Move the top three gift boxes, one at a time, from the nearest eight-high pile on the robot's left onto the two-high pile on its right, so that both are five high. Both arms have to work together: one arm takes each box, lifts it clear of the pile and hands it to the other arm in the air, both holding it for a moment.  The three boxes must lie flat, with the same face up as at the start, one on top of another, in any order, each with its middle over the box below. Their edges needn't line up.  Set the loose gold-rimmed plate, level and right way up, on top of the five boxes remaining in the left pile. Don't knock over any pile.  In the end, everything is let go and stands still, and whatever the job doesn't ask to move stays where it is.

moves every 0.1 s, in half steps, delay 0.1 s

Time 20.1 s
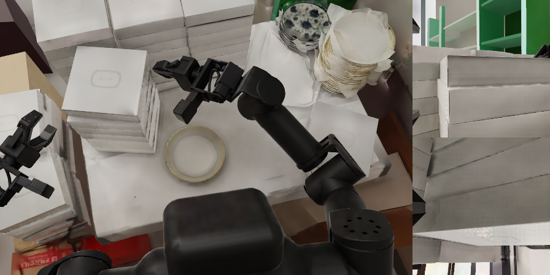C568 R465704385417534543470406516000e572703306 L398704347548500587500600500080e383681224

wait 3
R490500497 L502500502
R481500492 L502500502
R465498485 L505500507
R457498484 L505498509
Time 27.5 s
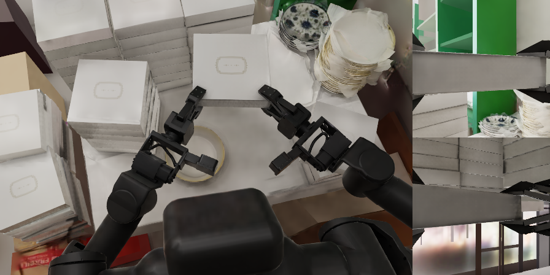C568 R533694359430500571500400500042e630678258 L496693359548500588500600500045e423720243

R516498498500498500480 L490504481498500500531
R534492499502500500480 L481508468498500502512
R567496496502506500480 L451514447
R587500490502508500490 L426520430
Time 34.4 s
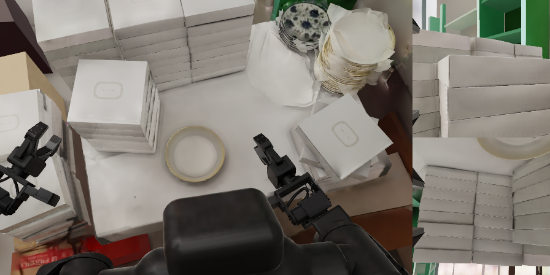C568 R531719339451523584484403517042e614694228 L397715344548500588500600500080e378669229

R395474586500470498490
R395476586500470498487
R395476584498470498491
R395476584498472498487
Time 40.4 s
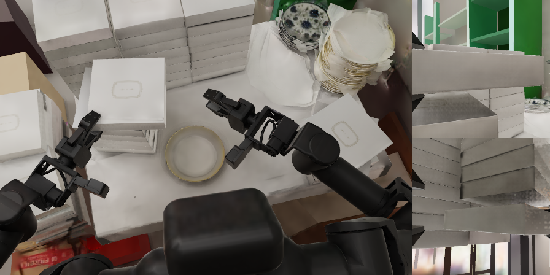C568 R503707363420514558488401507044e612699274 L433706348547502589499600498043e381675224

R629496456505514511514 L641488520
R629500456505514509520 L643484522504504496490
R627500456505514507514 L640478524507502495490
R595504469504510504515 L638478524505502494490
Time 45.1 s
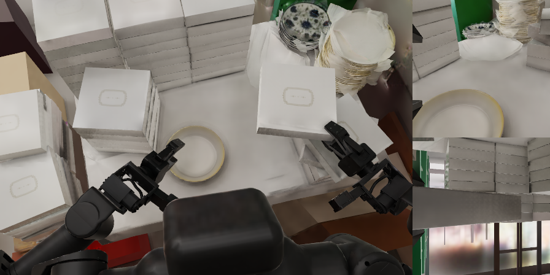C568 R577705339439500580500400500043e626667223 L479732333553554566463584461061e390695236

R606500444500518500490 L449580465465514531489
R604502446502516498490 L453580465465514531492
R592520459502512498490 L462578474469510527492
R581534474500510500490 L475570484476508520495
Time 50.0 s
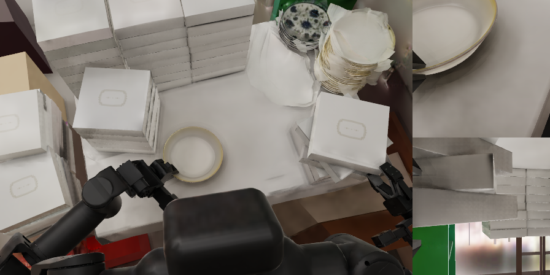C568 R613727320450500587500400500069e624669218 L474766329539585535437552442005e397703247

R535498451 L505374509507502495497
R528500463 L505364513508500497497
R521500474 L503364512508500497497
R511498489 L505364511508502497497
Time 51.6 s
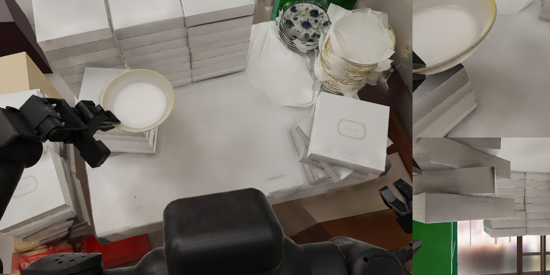C568 R619727310451500587500400500069e623666215 L437708347541584536438555444005e383682254

L400494553e508500537
L432492542
L457490530
L486490517
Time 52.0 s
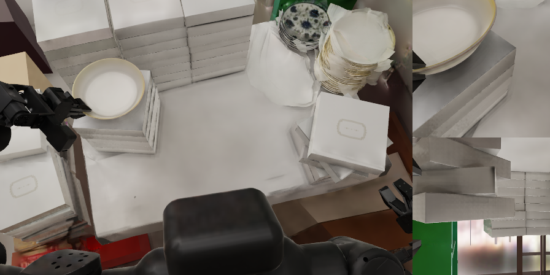C568 R619727310451500587500400500069e623666215 L419709355540584537439555443005e384681260

L499490508
L508490505
L508490503
L508490503
L508490503
L506492503
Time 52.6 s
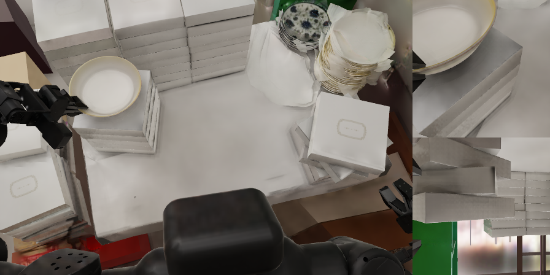C568 R619727310451500587500400500069e623666215 L418708356541583537439555443005e384681261

L504494502
L502496502
hold
hold
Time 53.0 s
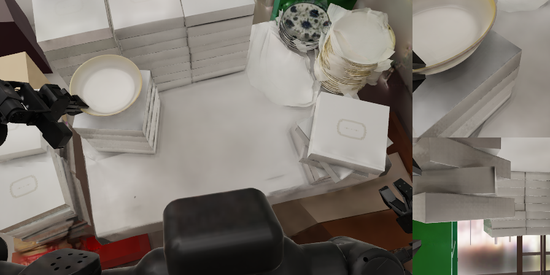C568 R619727310451500587500400500069e623666215 L418707357541583538439556444005e384681261

hold
L498512498
L498526496
L495542493
L495548493
L496536496
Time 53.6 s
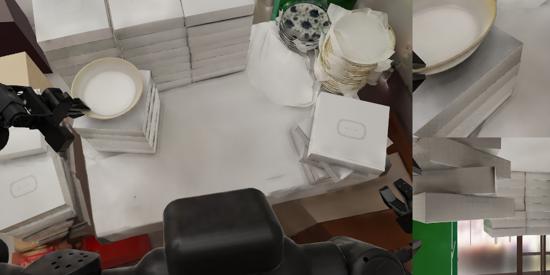C568 R619727310451500587500400500069e623666215 L418712356542582538439557445005e384682260

L498524498
L498510498500500500531
L498506498500500500531
L496506498498500500524
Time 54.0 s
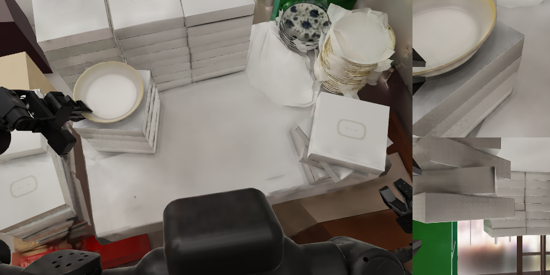C568 R619727310451500587500400500069e623666215 L418715356542582539439557445019e385683260

L496508496498500502507
L496510496
L498510496
L496506498
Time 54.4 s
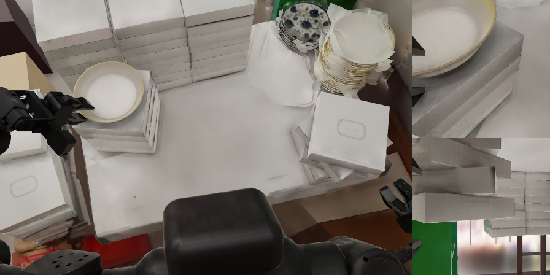C568 R619727310451500587500400500069e623666215 L418715356542582539439557445034e385684259

L498504498
L498504498
L498504498
hold
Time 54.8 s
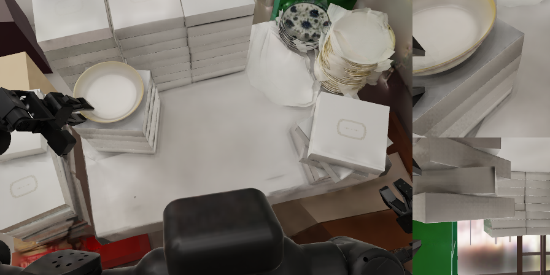C568 R619727310451500587500400500069e623666215 L418716356542582538439557445034e385683259

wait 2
L496492496
L491482493
L481462486
L474448479
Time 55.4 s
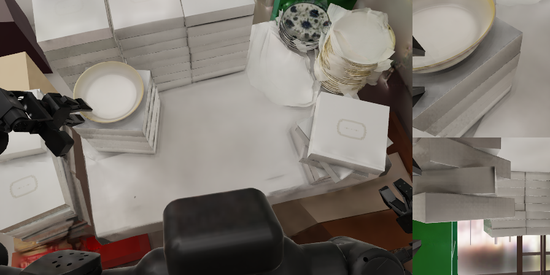C568 R619727310451500587500400500069e623666215 L416714355542583538439556445034e384682258

L470442477
L470444475
L478456482
L485470488
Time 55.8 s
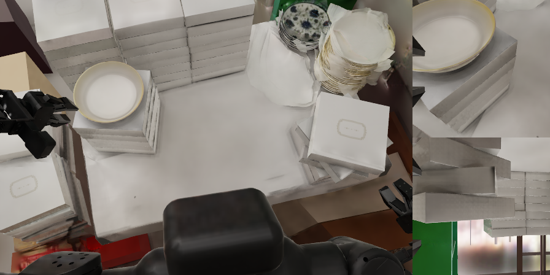C568 R619727310451500587500400500069e623666215 L411703350542583538439556444034e380676255

L495486493
L498492498
hold
hold
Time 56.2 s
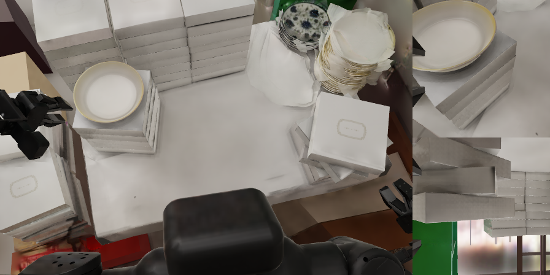C568 R619727310451500587500400500069e623666215 L410701349542583538439556444034e379674253

hold
hold
hold
hold
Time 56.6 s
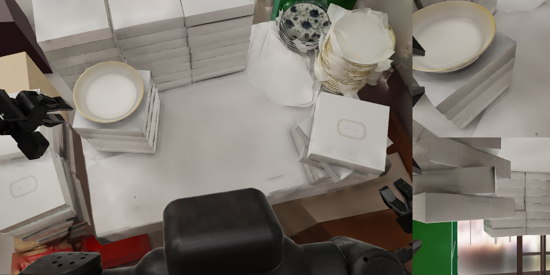C568 R619727310451500587500400500069e623666215 L410701349542583538439556445034e379674253

hold
hold
hold
hold
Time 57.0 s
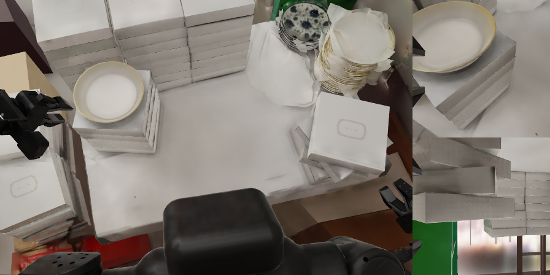C568 R619727310451500587500400500069e623666215 L410701349542583538439556445034e379674253

hold
hold
hold
hold
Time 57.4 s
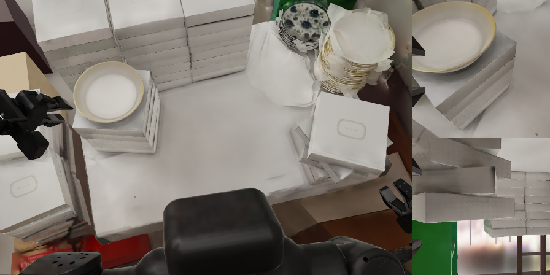C568 R619727310451500587500400500069e623666215 L410700349542582538439557445034e379674253

done
